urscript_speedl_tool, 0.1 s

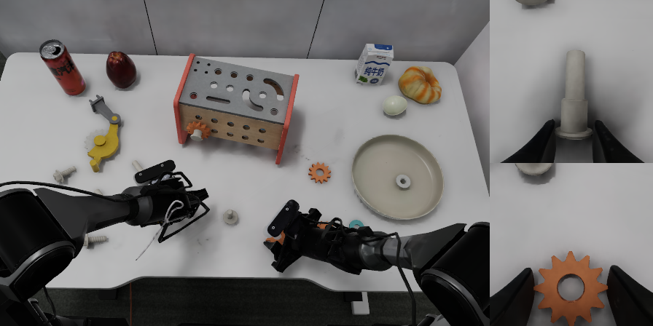R 92 835 211, -45 83 33, 60 0 80, 51. L -130 833 263, -11 97 23, 89 0 45, 24. Camera 851, 2 91 41, 100 -3 0

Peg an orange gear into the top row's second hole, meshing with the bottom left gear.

speedl(in_tool([0.042, 0.005, -0.109, -0.11, 0.28, -0.01]), a=5) # right
rq_move(231) # right
speedl(in_tool([0.016, 0.002, -0.109, -0.32, 0.09, 0.00]), a=5) # left
rq_move(255) # left
